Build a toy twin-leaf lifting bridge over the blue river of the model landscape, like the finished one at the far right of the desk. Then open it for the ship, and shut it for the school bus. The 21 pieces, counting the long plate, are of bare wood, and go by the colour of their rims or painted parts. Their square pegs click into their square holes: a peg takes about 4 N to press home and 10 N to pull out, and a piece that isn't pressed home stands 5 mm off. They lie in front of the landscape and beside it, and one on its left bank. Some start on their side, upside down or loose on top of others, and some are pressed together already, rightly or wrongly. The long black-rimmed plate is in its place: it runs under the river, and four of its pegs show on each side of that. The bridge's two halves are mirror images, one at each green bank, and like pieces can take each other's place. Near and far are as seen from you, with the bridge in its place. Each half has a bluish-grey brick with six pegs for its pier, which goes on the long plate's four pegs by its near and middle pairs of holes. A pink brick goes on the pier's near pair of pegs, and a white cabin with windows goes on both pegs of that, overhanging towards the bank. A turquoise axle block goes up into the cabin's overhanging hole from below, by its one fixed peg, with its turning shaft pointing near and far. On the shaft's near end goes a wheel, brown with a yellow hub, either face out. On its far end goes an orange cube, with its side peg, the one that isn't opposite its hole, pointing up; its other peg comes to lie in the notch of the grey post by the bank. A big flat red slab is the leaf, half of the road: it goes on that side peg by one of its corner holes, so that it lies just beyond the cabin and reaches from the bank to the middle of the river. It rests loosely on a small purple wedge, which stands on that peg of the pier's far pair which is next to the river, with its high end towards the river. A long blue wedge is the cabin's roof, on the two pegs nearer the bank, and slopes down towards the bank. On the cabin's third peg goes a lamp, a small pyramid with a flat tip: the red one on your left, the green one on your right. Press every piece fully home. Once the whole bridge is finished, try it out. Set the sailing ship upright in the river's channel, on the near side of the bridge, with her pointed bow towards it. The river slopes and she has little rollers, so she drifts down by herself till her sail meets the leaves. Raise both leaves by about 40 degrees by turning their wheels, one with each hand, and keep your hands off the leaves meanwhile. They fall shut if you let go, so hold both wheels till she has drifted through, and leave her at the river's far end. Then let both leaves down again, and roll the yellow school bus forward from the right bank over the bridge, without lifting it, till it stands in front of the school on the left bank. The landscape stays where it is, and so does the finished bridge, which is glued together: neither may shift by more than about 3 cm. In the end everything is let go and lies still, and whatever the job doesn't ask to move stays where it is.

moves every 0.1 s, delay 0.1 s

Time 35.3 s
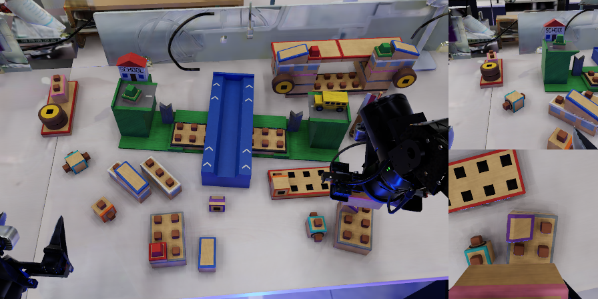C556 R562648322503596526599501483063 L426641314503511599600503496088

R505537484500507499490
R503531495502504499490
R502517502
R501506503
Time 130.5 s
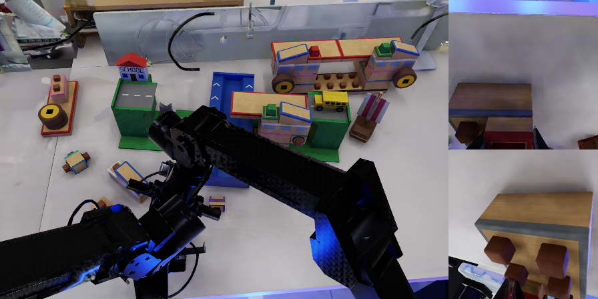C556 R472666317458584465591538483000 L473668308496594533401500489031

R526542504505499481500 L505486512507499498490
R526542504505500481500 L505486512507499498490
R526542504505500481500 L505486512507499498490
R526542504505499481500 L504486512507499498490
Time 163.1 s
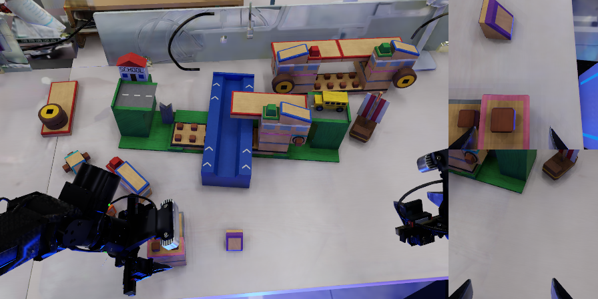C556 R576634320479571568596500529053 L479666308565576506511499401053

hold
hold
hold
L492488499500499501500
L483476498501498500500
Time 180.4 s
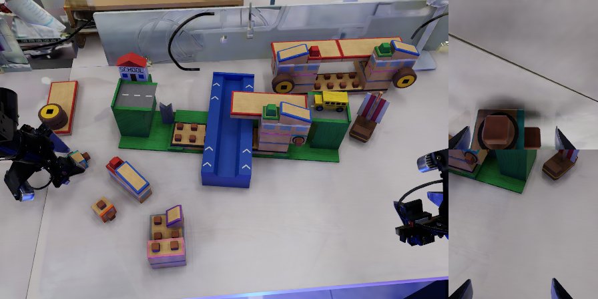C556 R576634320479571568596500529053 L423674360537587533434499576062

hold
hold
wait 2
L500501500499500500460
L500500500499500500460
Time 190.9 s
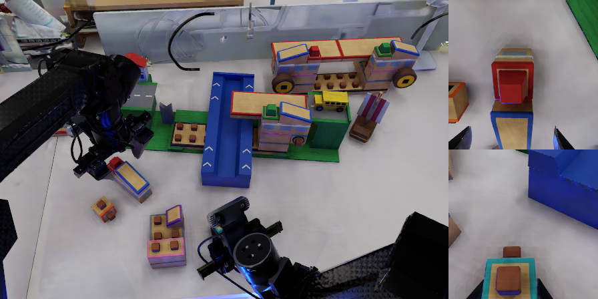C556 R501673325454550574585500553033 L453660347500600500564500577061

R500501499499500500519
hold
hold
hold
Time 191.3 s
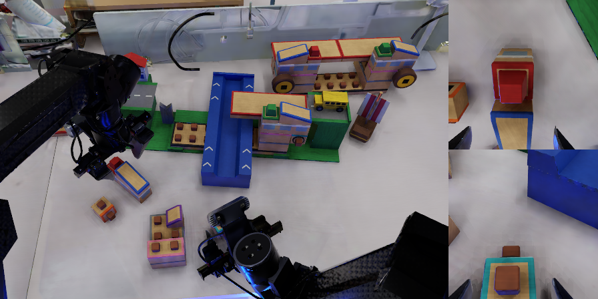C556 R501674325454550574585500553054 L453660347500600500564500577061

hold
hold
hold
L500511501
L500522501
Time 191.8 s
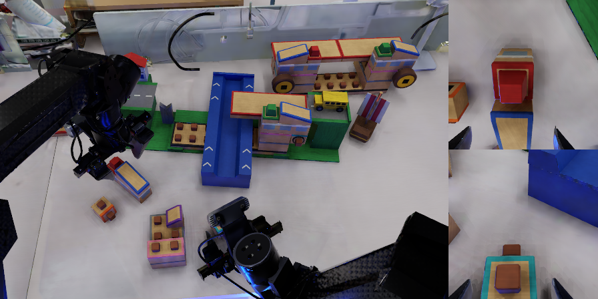C556 R501674324454550573585500553054 L453661347499600499564501577061

L501528502
L501529504
L501524504
L501519503
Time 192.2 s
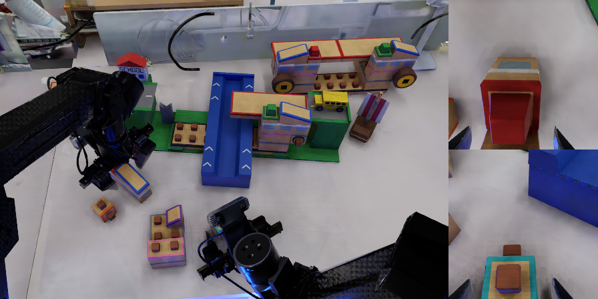C556 R501674324454550573585500553054 L453671347499600499564501577061

L501512503
L501506502
L501503501
L500503501
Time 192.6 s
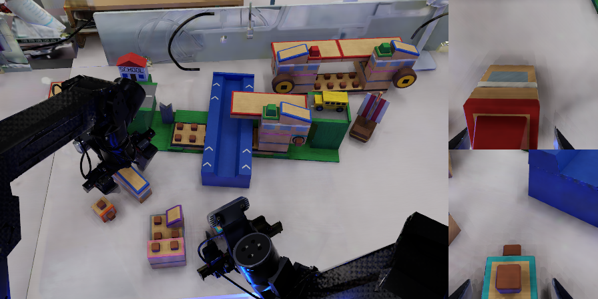C556 R501674324454550573585500553054 L454673347500600500564500577061

L500503501
L500503501
L500502500
hold
hold
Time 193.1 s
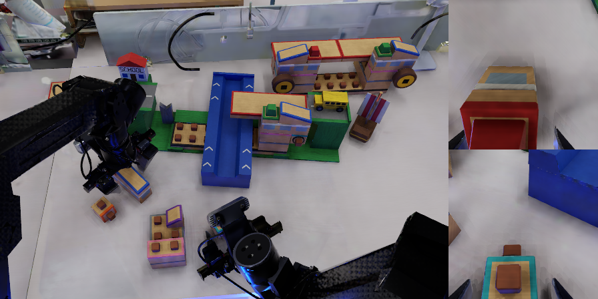C556 R501674324454550573585500553054 L454673347500600500564500577061

hold
L500501500500500499460
L500501500500500500460
L501500500500500500460
L501500500500500500470
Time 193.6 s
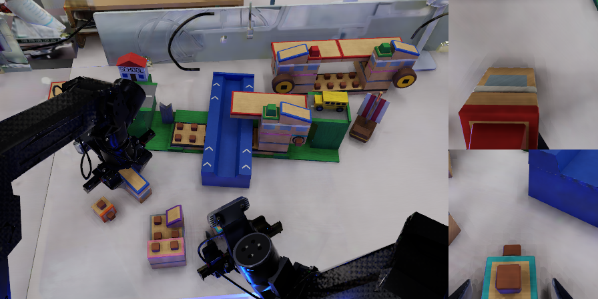C556 R501674324454550573585500553054 L453674347500600500563500577031

L500500500500500500469
L500500500500500500469
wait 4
R508492490 L500490500
R516484479 L500481500
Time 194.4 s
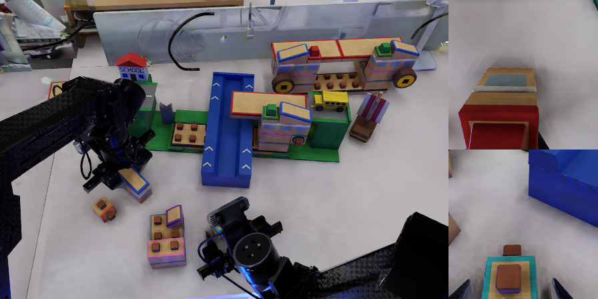C556 R501672323454550573585500553054 L453673347500600500563500577031

R532479480498503498500 L505470497500506500490
R546478487496505497500 L510463494500511499490
R557478495495507496500 L519462491501519499490
R560480498493507495500 L524465488500525500490
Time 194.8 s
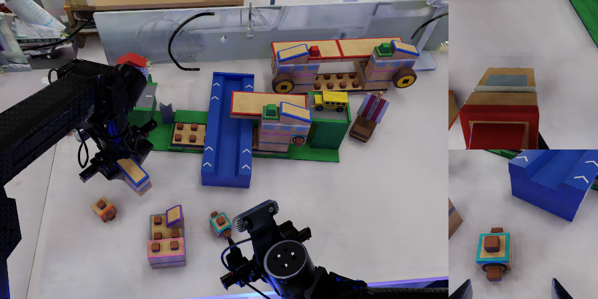C556 R514662318456551574586502550054 L456664347500600500570500572031

R561481498492506494500 L527469486500528500490
R560483496492504494500 L527472486500530500490
R559482496492504494500 L527476486500531500490
R558480496491503494500 L528479486500531501490
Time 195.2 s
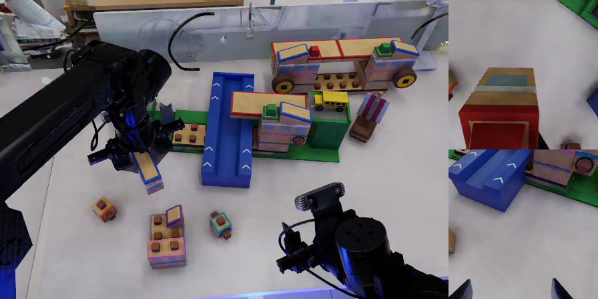C556 R537651320465557575591503540054 L467652343500600501590499543031

R558479496491503494500 L528484486499532501490
R556479495491502495500 L528487486500533501490
R552480495492502496500 L528490487500533501490
R548480495493501497500 L529491487500533501490
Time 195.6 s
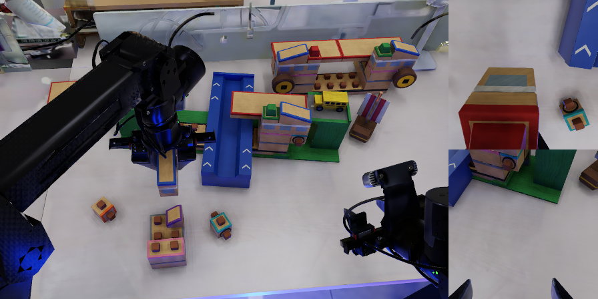C556 R565640321477566572596501529054 L480646338501600501600499498031

R537484496494500497500 L529495487500533501490
R528489497495499498500 L529498487500534500490
R513495497497498499500 L529502487500534500490
R502499498498497500500 L530505487500534500490
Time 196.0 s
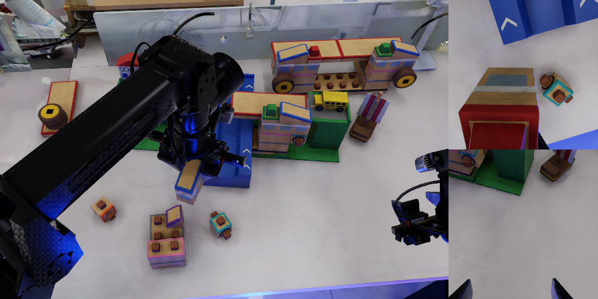C556 R576634320481570569596500527054 L490645334500600500592500462031

R498501499 L530509487501533500490
L530511488501532500490
L527516492501529499490
L524521493501526499490
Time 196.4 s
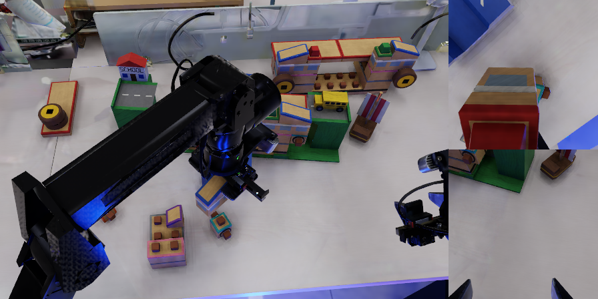C556 R577634320480571568596500528054 L502650330500600499569500428031

L516523496501517499490
L510523499501509499490
L505512502501503499490
L503502502
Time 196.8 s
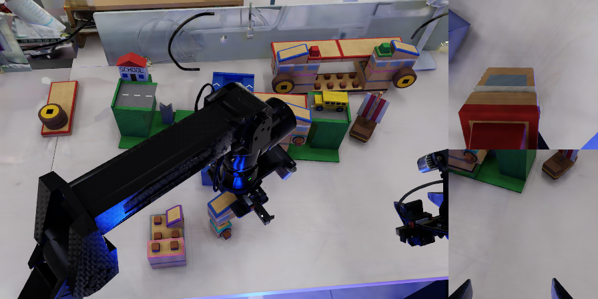C556 R576635320479571568596500529054 L507660328500600499554500416031

L502498501
L501498501
L501498500
L501497500
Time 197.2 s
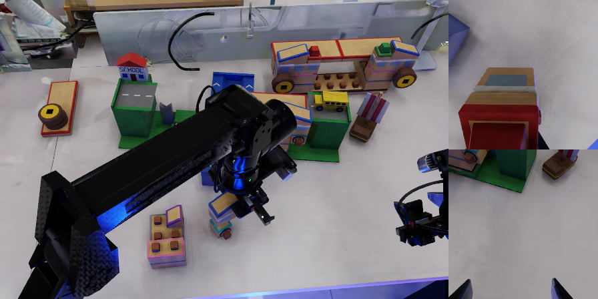C556 R576635320479571567596500529054 L507660328500600499554500416031

L501497500
L501497500
L501497500
L501498500
hold
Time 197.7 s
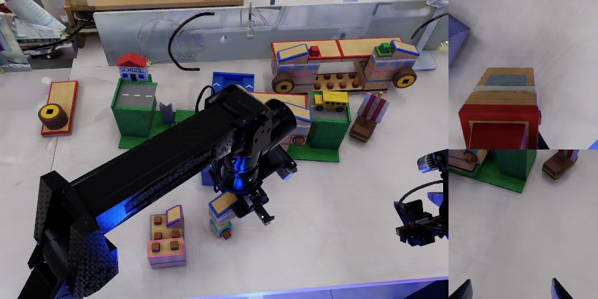C556 R576635320479571567596500529054 L507659328500600500554500416031

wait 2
L501503500
L501506500501501500490
L500507500
L500505500
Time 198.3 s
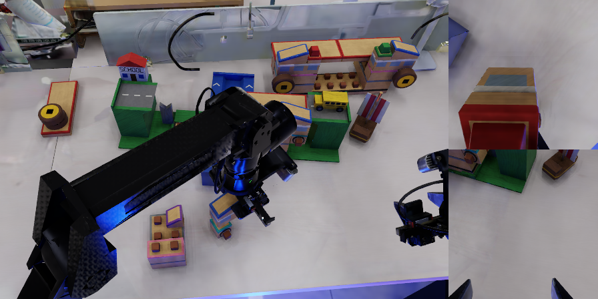C556 R576635320479571567596500529054 L507661328501600500553500415031

L500503501
hold
hold
hold
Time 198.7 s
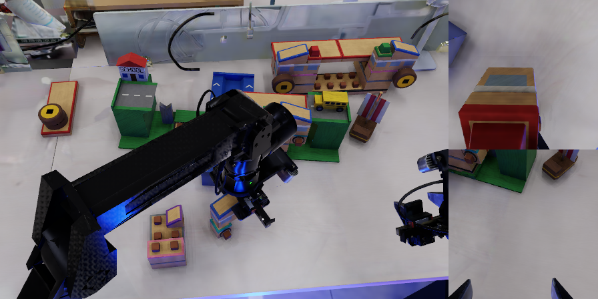C556 R576634320479571567596500529054 L508661328501600501553500415031

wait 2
L499502500
L499503500
L499503500
L499502501
L499502501
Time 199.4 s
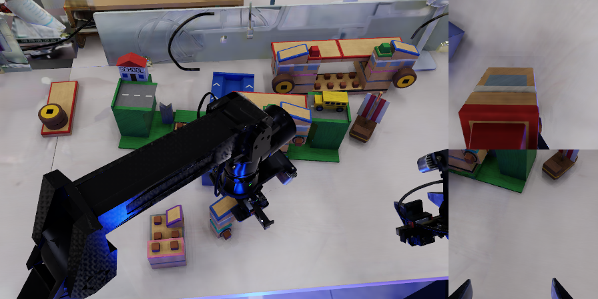C556 R576634320479571567596500529054 L507663328500600500553500415031

hold
L500501501
hold
L499501501
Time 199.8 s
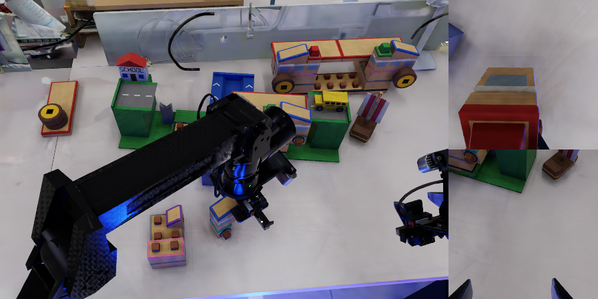C556 R576634320479571567596500529054 L507663328500600501553500415031

L499502501
L500503501
L500504501
L499506500
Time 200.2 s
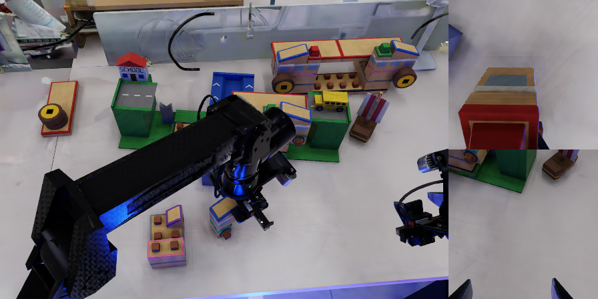C556 R576634320479571567596500529054 L507664328500600501553500415031

L499507500499500501490
L499508500
L499511499
L499513499
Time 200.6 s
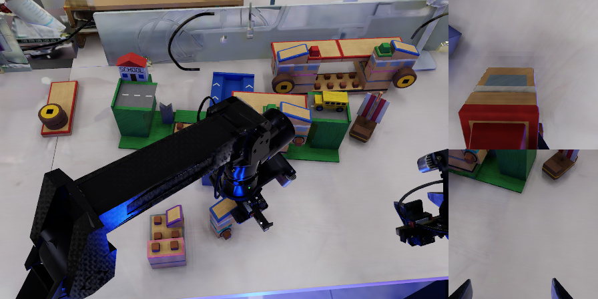C556 R576634320479571567596500529054 L507665328500600501553501415031

L499513499498500502490
L498512499497500502490
L498514498497500502490
L497516498497500502490
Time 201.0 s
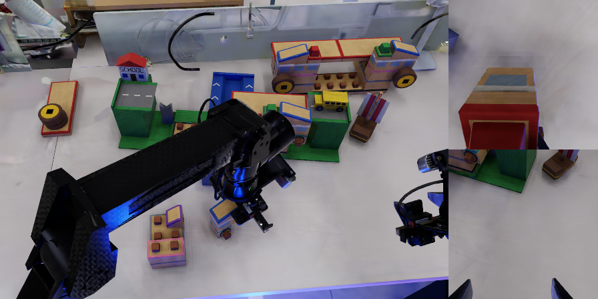C556 R576634320479571567596500529054 L507666328500600501552500415031

L500500500500500500490
L500500500
L499503499
L500503499
L499494499
L499485498
L494473494
L488466490499501501490
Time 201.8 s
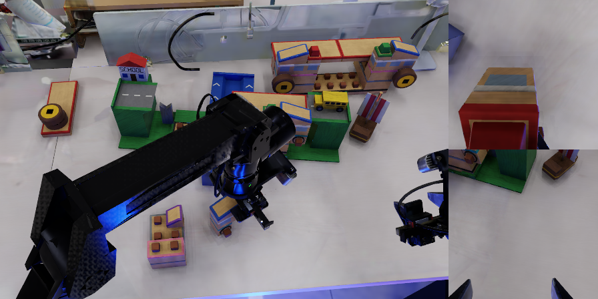C556 R576634320479571567596500529054 L507661328500600501552500415031

L479459483499502501490
L473458479499503500490
L466465476499506501490
L462472477499508501490
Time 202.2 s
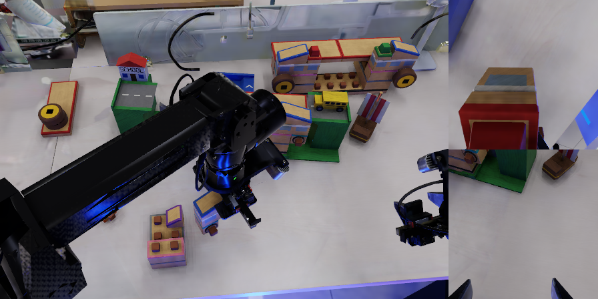C556 R576634320479571567596500529054 L500647322501600501549500413031

L459483478499512501490
L457490479499515500490
L458501482500517500490
L460508485500519499490
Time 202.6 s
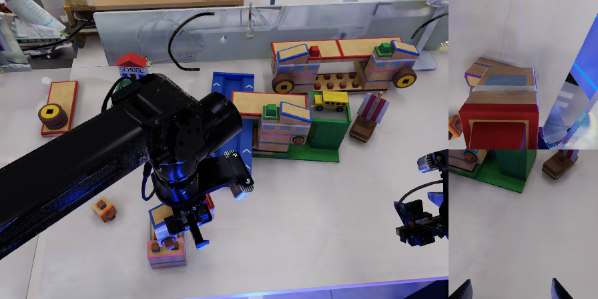C556 R576634320479571567596500529054 L483640312500600500535500406031

L468518491500518499490
L476524495500517499490
L492526499500511499490
L503524501500506499490
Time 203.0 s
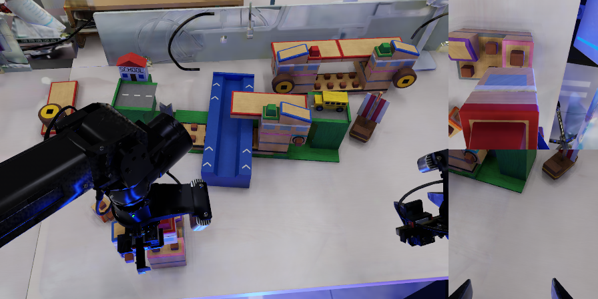C556 R576634320479571567596500529054 L470648307499600500514500401031

L506514502
L504507500
L502503499
L501502499
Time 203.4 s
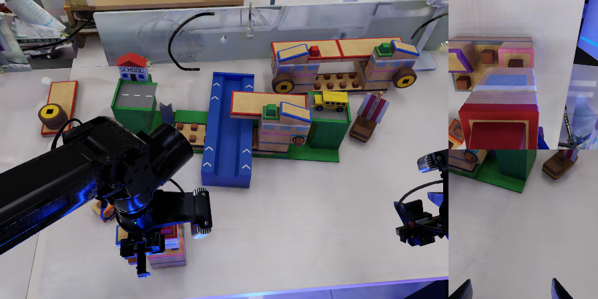C556 R576634320479571567596500529054 L471651308500600501512501401031

L501502499
L501502499
hold
hold
hold
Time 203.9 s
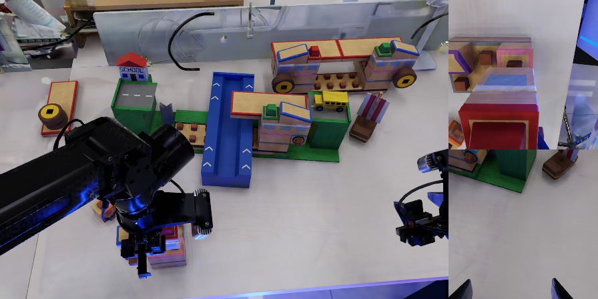C556 R576634320479571567596500529054 L472651308500600500512500401031

hold
hold
L502504500
L504508500
L504508500
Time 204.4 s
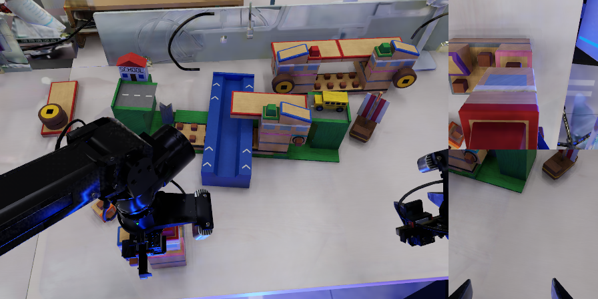C556 R576634320479571567596500529054 L472652308500600500512500401031

L502505500
L500502500
L500502500
hold
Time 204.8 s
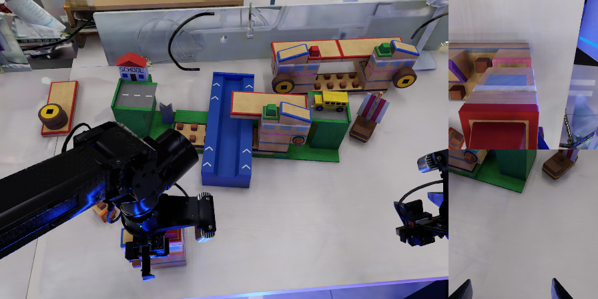C556 R576634320479571567596500529054 L473654308500600500511500401031

hold
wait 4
L500501500
L500503500
L500503500
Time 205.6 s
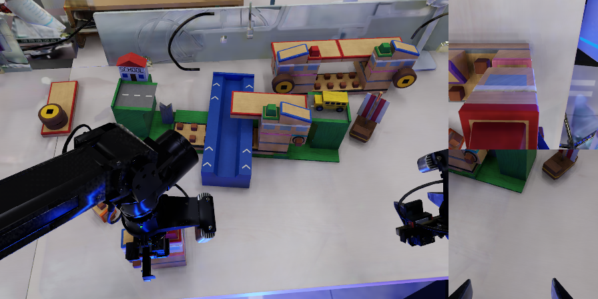C556 R576634320479571567596500529054 L473654308500600500511500401031

L500502501
L500502501
L500502500
L500503500
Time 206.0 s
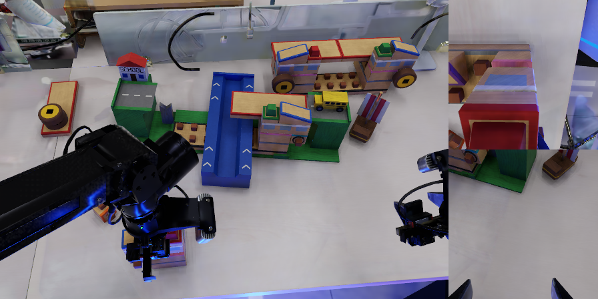C556 R576634320479571567596500529054 L473655308501600500511500401031

L500503500
L500504501
L499504500500500499490
L499506500
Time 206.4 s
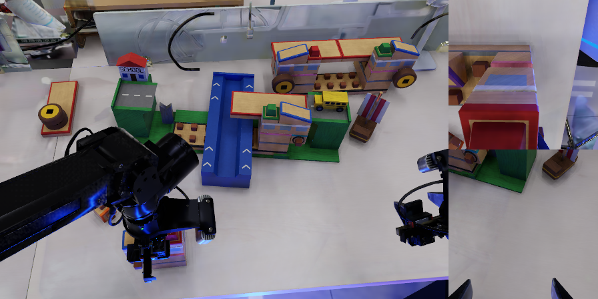C556 R576634320479571567596500529054 L473656308501600500512500401031

L498506499499500500490
L497507499
L497509498499500502490
L496510497498500503490
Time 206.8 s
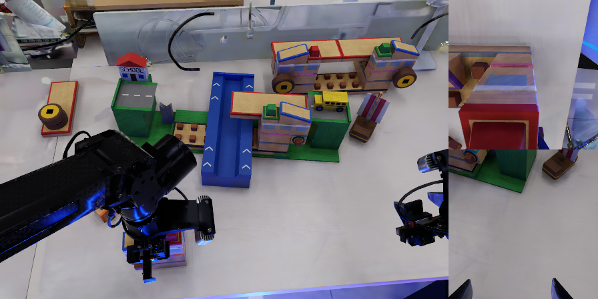C556 R576634320479571567596500529054 L473657308502600500512500401031

L495511497498500504490
L494512496497500504490
L493512496497500504490
L500500500500500500490
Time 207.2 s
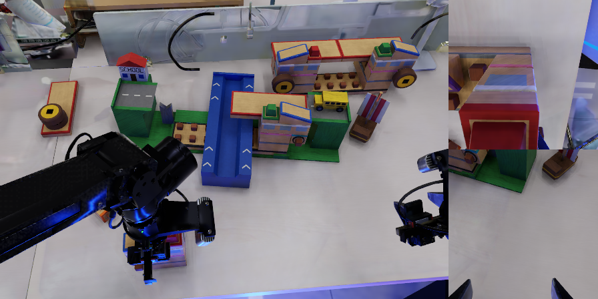C556 R576634320479571567596500529054 L473658308502600500512500401031

hold
L499502499
L499502500
L499500500499500501524
L499499500499500501524
L498499499500500500519
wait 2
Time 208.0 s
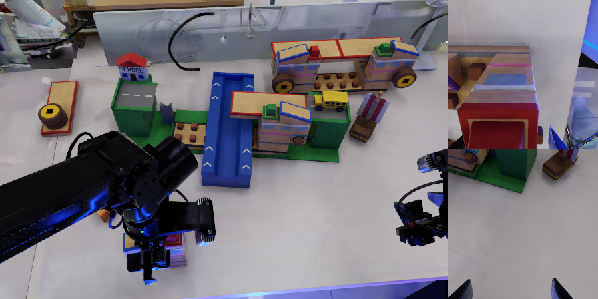C556 R576634320479571567596500529054 L473658308501600500512499401053

hold
hold
L499484501500499500524
L498469502500499500524
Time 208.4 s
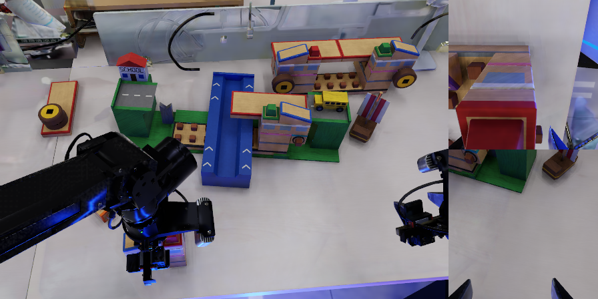C556 R576634320479571567596500529054 L473657308501600500512500401059

L490459510501494498513
L480457516502489498500
L470469527504482497500
L465481533505479496500
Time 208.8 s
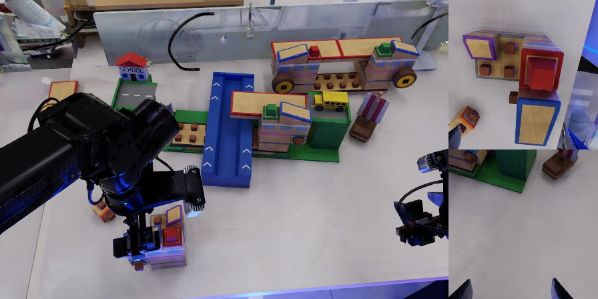C556 R576634320479571567596500529054 L468642313505600504522503403077

L463493539506477495500
L465497542507476493500
L465500544508476492500
L465503545508476493500
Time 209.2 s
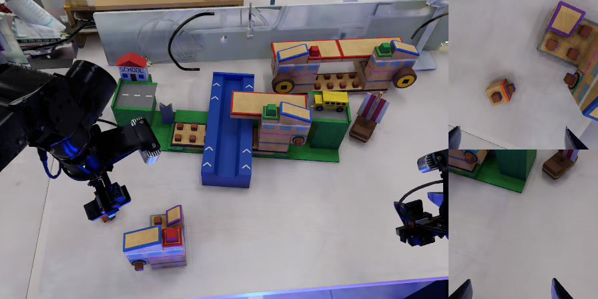C556 R576634320479571567596500529054 L451639329509598515555508417077

L465506545508476493500
L465507545508476493500
L465506546509476493500
L465507547509476493500
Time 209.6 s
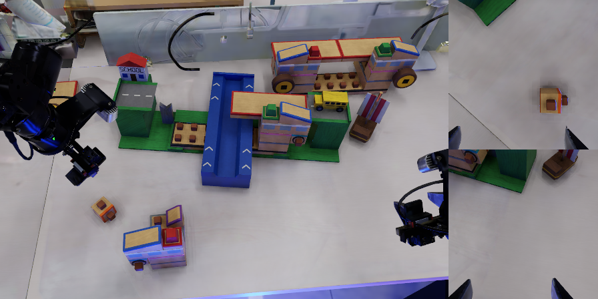C556 R576634320479571567596500529054 L437642343509596526577510437077

L464507547509475492500
L464507547509475492500
L464508547509475493500
L464508547509476493500
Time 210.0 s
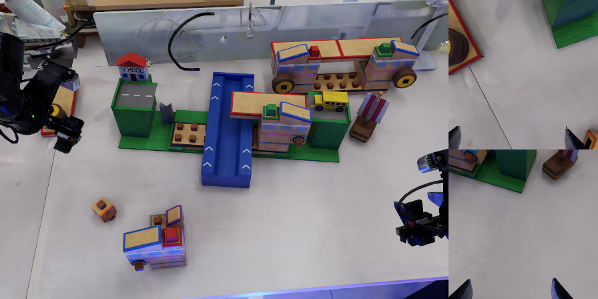C556 R576634320479571567596500529054 L422646359507592538594507466077

L465510544509477493500
L466511542508478494500
L477513534506484496500
L486514526505490498500
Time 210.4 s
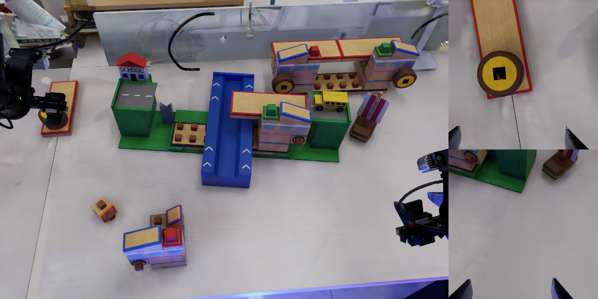C556 R576634320479571567596500529054 L409652374501588547600502494077

L493508515503495499500
L497501509503498500500
L499497505
L499497504
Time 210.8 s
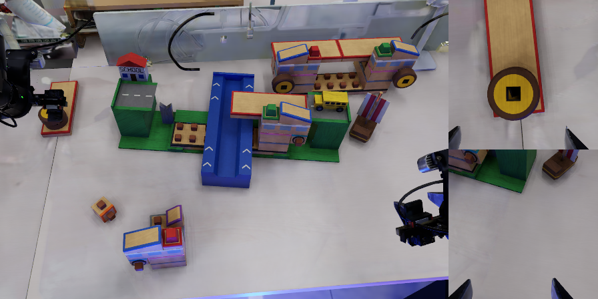C556 R576634320479571567596500529054 L406656378500587549600500500077

L499497503
L499497503
L499498503
L499498502
L499499501
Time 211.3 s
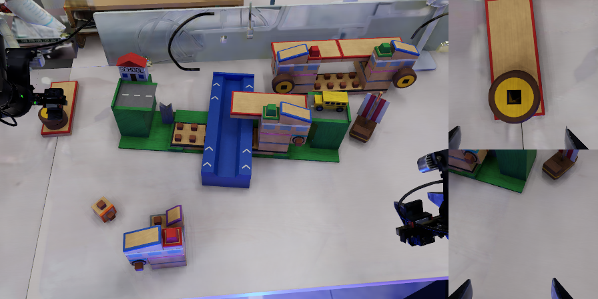C556 R576634320479571567596500529054 L406655379500587550600500500077

hold
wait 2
L500509506500499500500
L501518512
L501524515
